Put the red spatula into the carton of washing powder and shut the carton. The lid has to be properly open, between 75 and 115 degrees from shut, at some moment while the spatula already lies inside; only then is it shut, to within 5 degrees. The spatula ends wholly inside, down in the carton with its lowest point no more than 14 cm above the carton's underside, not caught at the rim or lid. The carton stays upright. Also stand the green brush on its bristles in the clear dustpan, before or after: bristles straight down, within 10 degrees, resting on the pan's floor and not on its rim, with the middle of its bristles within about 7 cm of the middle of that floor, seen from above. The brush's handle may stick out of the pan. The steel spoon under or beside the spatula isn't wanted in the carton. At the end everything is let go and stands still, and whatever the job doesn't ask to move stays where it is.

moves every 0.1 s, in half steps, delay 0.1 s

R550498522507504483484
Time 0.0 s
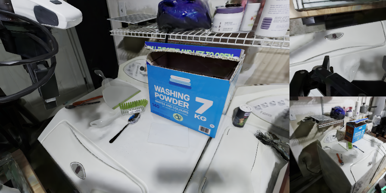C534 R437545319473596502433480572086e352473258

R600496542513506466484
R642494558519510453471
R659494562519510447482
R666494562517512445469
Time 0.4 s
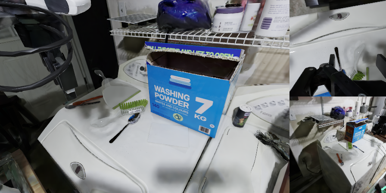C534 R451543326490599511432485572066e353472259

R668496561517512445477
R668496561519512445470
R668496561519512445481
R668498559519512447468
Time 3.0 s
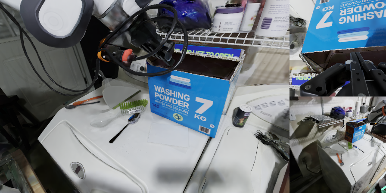C534 R517540353559574532443511581000e381464283

R534524580
R543528593
R540498580
R537468562
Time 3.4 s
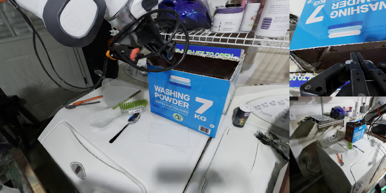C534 R520542363559574532442510581000e386464288

R532428542
R523404529
R524392534
R524392540
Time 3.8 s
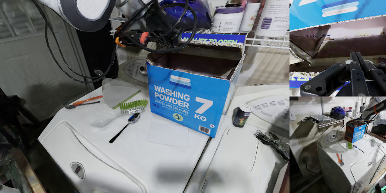C534 R525534370560573533442511581000e389464293

R532402550
R539412561
R551430572
R557442578
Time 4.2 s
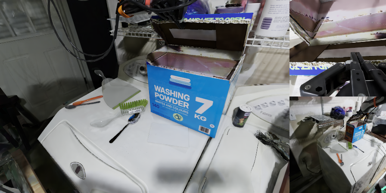C534 R529518377560573533442511581000e391465295

R563456581
R565464582
R550478559
R534488536
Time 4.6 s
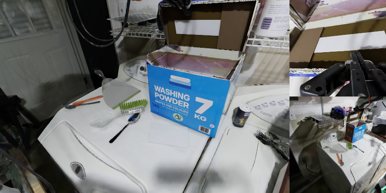C534 R536511388560573533442511581000e397467303

R519496515
R508498502
R501498496
R502498494
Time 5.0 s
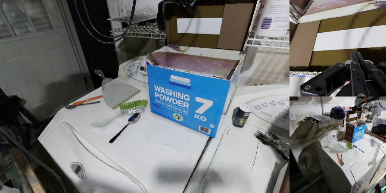C534 R539510392560573533442511581000e401469307

R502500494
R501502496
R501504498
hold
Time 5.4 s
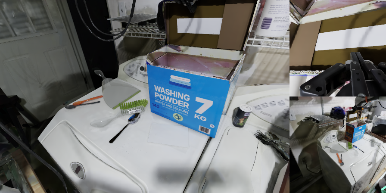C534 R539510391559574532443511581000e401470307

hold
hold
hold
R467516462495502509500
R436532424490504520500
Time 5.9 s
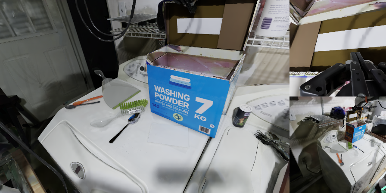C534 R539510391558575531443511581000e401469307

R408546390484504529500
R385550367482504535500
R369554371480504534500
R364558382481502532500
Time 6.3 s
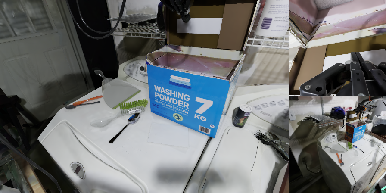C534 R530517379547585525444507582000e397467302

R359568416481502530500
R356578442481504530500
R351586482482504528514
R350590511482502528506
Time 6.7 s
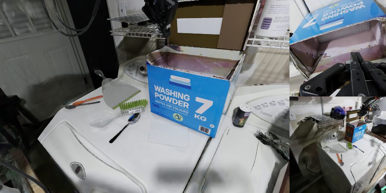C534 R512525368531594516444504583002e390465295

R350592533480502526506
R351594544480504526500
R354594547481504524507
R358592548481504524500
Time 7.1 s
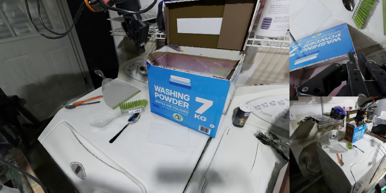C534 R491538376515598508445502583010e387464295

R362592549481504524506
R363594552483504524500
R364596556484506527506
R364596558484506529500
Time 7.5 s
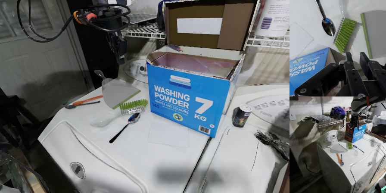C534 R470551385502600499446502584018e387465299

R364596558484506529506
R366594559484506529500
R368592559484506527506
R369590562482506526500
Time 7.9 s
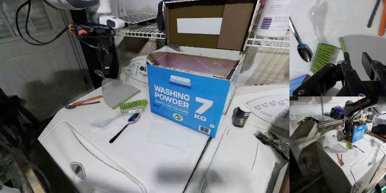C534 R449565396487599492447500585024e389466306

R370588564482506526507
R372586566482506528500
R388586561483506524506
R407588553486504521500
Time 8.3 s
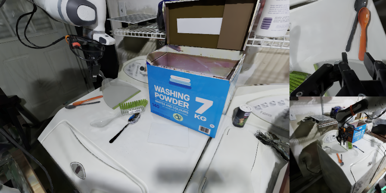C534 R428578405472595485449499586032e392470317

R441590534488504513500
R468592518492504508500
R491594510
R502596507
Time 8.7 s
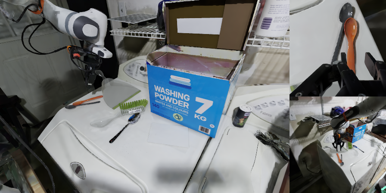C534 R417591410464591480450500587034e395475326

R505568505
R503542503
R501518502
R501504502
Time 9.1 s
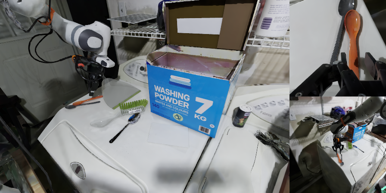C534 R417601411463590478451501587034e398479331

R501500502505500495500
hold
R499500496
R498500491
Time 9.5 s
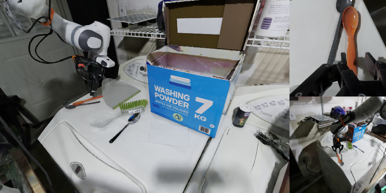C534 R418601412464591480451500587034e398479331

R499500487
R499500487
R500498492
R499498496
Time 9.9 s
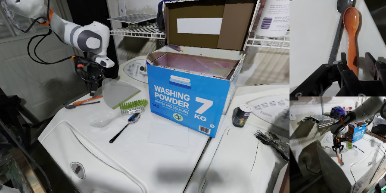C534 R418602411465592480451500587034e397478331

hold
hold
hold
hold
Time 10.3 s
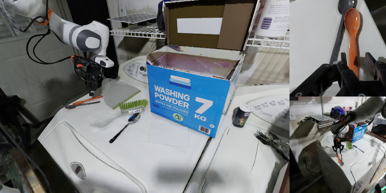C534 R417601411465592481451500587034e397478330

hold
R501516504
R500528506499498502500
R500538508
R502542509
R502534509
R502530509
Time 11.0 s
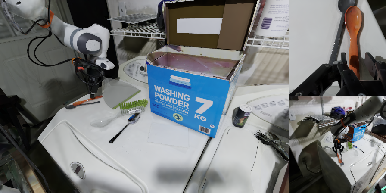C534 R417605411465592481451499587034e397479331

R502526509
R502526509
R502522509
R502524509
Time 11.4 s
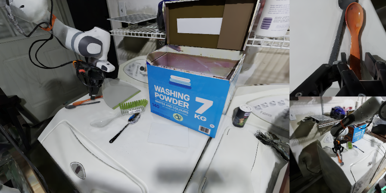C534 R417607411465591481451499587034e398480333

R502524509
R502522509
R500518508
R500514508
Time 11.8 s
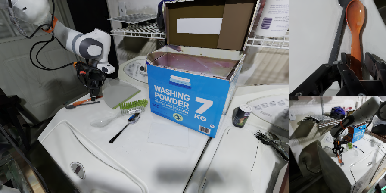C534 R417609411465591481451499587034e398480333

R500510508
R502508509
R502508509
R502508509
R502506509
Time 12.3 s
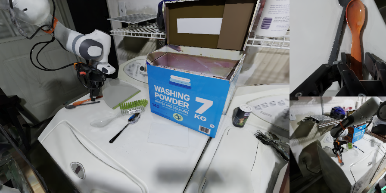C534 R417610411465591480451499587034e398481334

R502504509
R500504506
R501504504
R499504502
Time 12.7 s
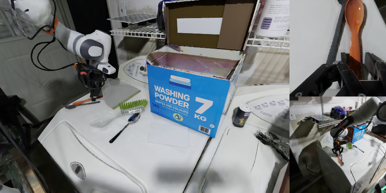C534 R418610412465591481451499587034e399481334

hold
R498500499
R498496499
R498496499
R498496499
R498496499498500499466
R499496498498500499466
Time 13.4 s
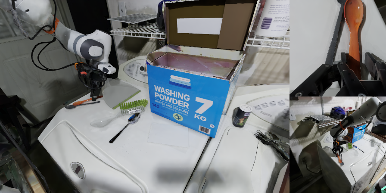C534 R418610412465592481451499587033e399481335

R497496497498500499469
R497498495498500499480
R497498495498500499482
R497498495498500499482
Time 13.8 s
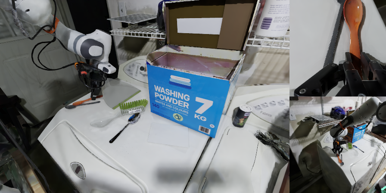C534 R418610413465591481450499587019e399481335

R497498495498500499482
R497498495
R497498495
R500498494
R500498494
R500466492
R499432489
R506390485
R513356483
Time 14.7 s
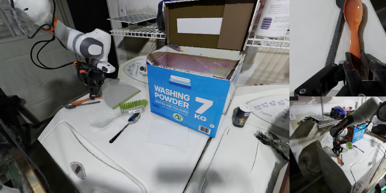C534 R417607412464591479451500587019e398480333

R538346467504508495490
R563352453504516493490
R596374429507528489490
R617394412508538488490
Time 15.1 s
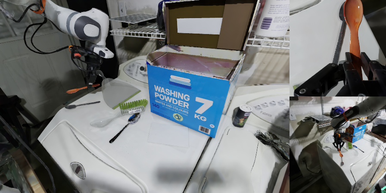C534 R421587409464591482455500589019e395474324

R627410398509544488490
R628416390509546488490
R623418391509548488490
R618416394509548488490
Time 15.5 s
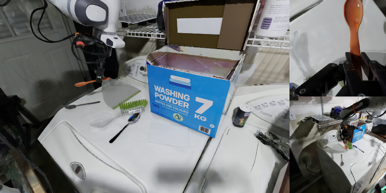C534 R442573397466594493475498597019e394469312

R616416395510548486490
R617416397510546486490
R617418397508546486490
R619418400508546488490
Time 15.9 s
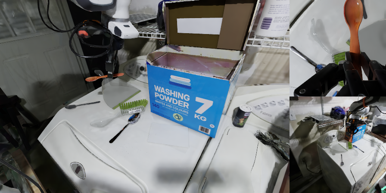C534 R461561383472596506500494600019e392466302

R622418403508548488490
R627414406509548488490
R631412407508548488490
R631412407508548488490
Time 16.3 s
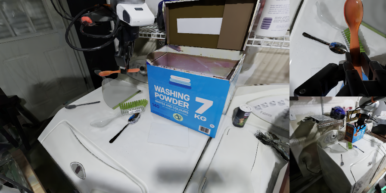C534 R480550368480597516524489596019e391465296

R630414413508546488490
R630414418509546488490
R628426442508538492490
R625438468510534494490
